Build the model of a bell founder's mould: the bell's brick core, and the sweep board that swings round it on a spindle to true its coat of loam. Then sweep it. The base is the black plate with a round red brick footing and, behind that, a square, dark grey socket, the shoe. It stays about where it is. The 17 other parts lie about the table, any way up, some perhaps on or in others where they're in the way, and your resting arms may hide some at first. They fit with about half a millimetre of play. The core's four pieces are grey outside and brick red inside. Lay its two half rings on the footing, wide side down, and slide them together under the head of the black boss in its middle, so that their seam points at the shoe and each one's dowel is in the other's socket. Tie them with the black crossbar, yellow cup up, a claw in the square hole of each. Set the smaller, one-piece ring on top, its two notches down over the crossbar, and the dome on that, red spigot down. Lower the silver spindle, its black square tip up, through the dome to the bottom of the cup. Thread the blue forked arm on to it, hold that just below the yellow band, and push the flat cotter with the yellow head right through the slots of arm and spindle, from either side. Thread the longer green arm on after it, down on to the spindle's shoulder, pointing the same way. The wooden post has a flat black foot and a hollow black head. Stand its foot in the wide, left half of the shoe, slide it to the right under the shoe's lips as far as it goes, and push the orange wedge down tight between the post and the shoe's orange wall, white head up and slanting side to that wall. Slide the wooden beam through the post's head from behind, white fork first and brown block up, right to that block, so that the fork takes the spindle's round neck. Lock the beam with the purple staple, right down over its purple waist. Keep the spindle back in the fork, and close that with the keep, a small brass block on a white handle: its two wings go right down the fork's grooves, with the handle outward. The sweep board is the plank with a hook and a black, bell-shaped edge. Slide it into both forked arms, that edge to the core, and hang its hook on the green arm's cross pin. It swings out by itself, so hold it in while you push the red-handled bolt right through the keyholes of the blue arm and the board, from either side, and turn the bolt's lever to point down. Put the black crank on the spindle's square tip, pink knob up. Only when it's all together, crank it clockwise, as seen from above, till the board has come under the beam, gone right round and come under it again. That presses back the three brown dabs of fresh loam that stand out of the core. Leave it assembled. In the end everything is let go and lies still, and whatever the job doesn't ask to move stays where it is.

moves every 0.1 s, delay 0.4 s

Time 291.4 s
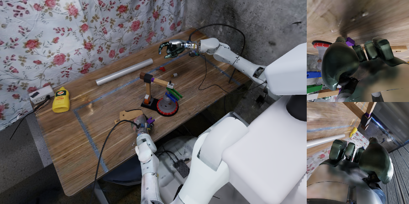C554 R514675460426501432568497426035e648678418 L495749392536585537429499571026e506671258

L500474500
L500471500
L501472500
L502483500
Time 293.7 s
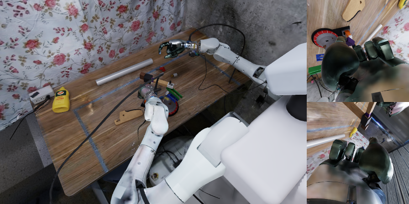C554 R514675460426501432568497426035e648678418 L496702404474595517474476594026e484655271

L508462524497516527490
L508465526497516528490
L508473533496516527490
L507479539496515527490
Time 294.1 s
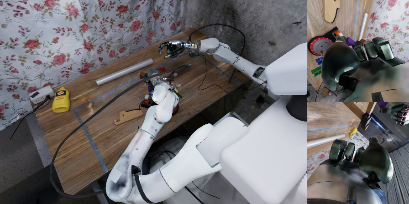C554 R514675460426501432568497426035e648678418 L498686411440578520507481598026e479656287

L504488534498511520490
L504497527499507512490
L501503517499504506490
L501505510499502503490
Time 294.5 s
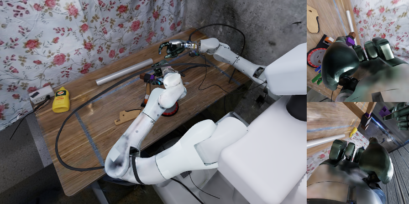C554 R514675460426501432568497426035e648678418 L499678421422556528530493595026e477657301

L501503505
L502502503
L501501502
hold
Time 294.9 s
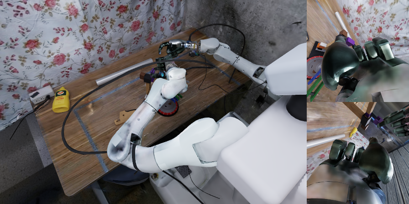C554 R514675460426501432568497426035e648678418 L500678429418547532536499593026e477657310

hold
hold
hold
hold
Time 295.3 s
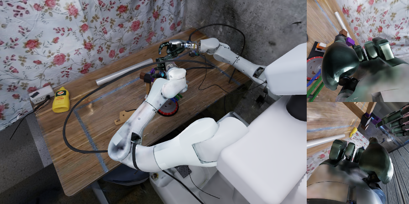C554 R514675460426501432568497426035e648678418 L500679429418547533536499593026e477658311

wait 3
L500500501499501499490
L501501502497501499490
L499506501
L499509501
L501510499
L501511498
L500510499
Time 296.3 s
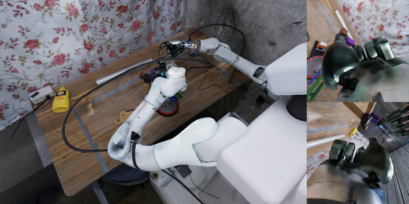C554 R514675460426501432568497426035e648678418 L500680430418548532537501593026e477658312

L500511499
L501510498
L501509498
L500509499
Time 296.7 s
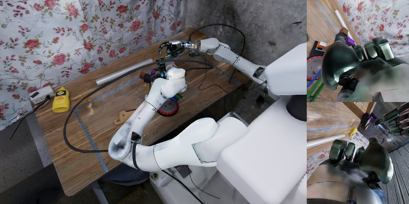C554 R514675460426501432568497426035e648678418 L500682430418548533537501593026e477658312

L500509499
L500507498
L500506498
L500504499
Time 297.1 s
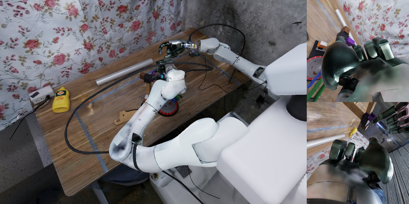C554 R514675460426501432568497426035e648678418 L500685430418548533538501593026e478659311

L501503499
L501503499
L501503499
L500502499
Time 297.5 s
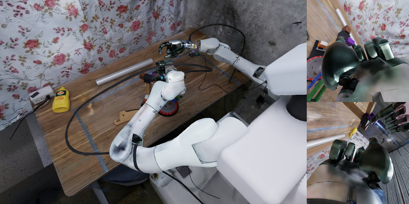C554 R514675460426501432568497426035e648678418 L500686430419548532537501593026e478660310

hold
hold
hold
L500500500501500497490
L500499500501501495490
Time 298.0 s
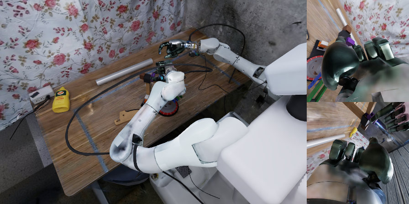C554 R514675460426501432568497426035e648678418 L500687430419549532537501593026e478660310

L499502499
L499505500
L500505500
L500505500
L500504500
L500505500
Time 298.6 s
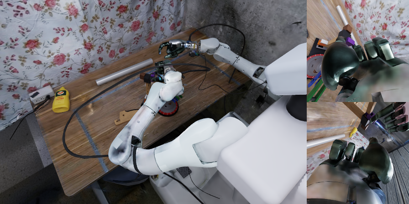C554 R514675460426501432568497426035e648678418 L500688430421552533538499592026e478660308

L500506500
L500504499
L500502499
hold
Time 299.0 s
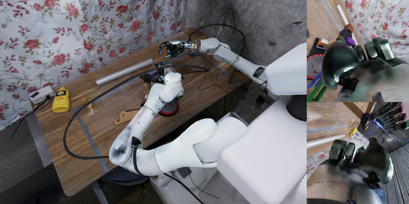C554 R514675460426501432568497426035e648678418 L500689430421552533538499592026e478660307

hold
hold
hold
hold
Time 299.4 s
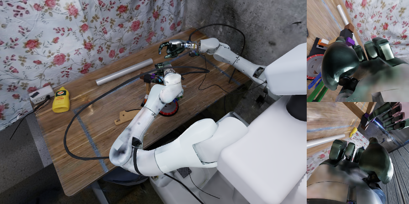C554 R514675460426501432568497426035e648678418 L500690430421551533538498592026e478660307

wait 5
L501501500500500500518
L501501500500500500518
L501501500500500500515
L499498501
L499497501
L499497501
L499498501
L506494498
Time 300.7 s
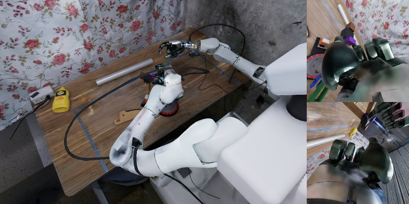C554 R514675460426501432568497426035e648678418 L500691430421552533538499592038e478661307

L512490495
L523485492
L528481490
R504501504503500499500 L521486495
R508501507505499499500 L510494499
R514507510514498497500
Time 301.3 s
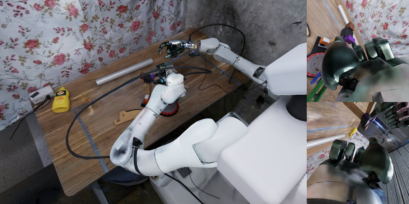C554 R514675460426501432568497426035e648678418 L505687427421552532537499593038e479661309

R517514512521497495500
R517519510525496494530
R515522508527496494530
R514523506528496494516
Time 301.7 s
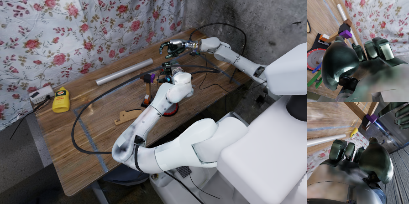C554 R517677461428510432569502427035e650676419 L509685426421552533538498593038e480662311

R514523506528495494500
R513523504527495494500
R512523504527495494500
R511523502527495494500
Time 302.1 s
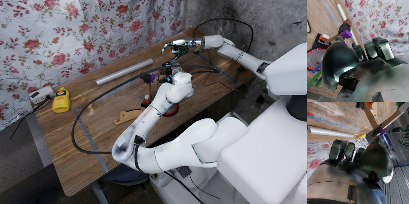C554 R523686465433542438574523436063e653672422 L509685426421551533538498592038e480662311

R510523501527495494500
R510523500527495494500
R510523500527495494500
R510522500527495494500
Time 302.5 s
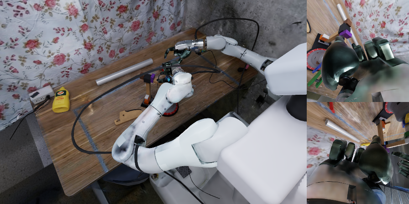C554 R528696468442569457580538454063e657669423 L509685426421551533538498592038e480662311

R510522500528495495500 Le497495501
R509523500528495495500 Le497495501
R508524500527495494500
R507524499526495494500
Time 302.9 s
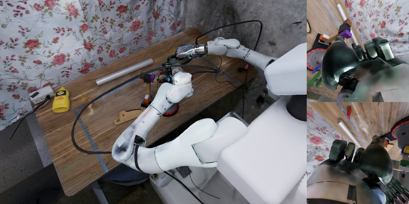C554 R533706470452586485586544476063e663667421 L509685426421551533538498592038e479662311

R508525499526495494500
R508527498526495494500
R508528498527495494500
R507529498526495494500
